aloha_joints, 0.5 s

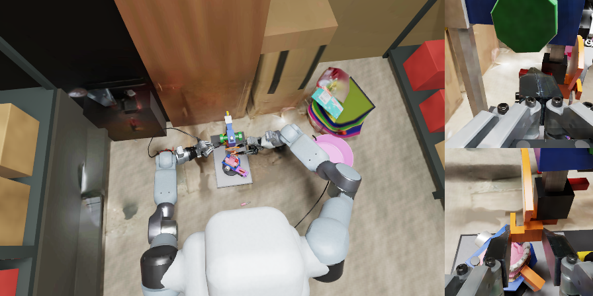R joints -18 57 -42 50 33 20 -59, 493 -58 187, 0 85 -52, 100 2 3, 28. L joints -138 80 154 -48 -2 -21 74, 529 3 229, 27 -95 -15, -96 -28 -1, 0. Camera 51 38 1493, 34 -2 -94, -11 -99 -1
[-2.405, 1.396, 2.693, -0.833, -0.043, -0.371, 1.284, 0.00, -0.312, 0.994, -0.738, 0.876, 0.573, 0.341, -1.037, 0.28]

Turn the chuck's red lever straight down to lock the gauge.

[-2.460, 1.435, 2.715, -0.735, -0.013, -0.413, 1.248, 0.00, -0.312, 0.994, -0.738, 0.876, 0.573, 0.341, -1.037, 0.14]
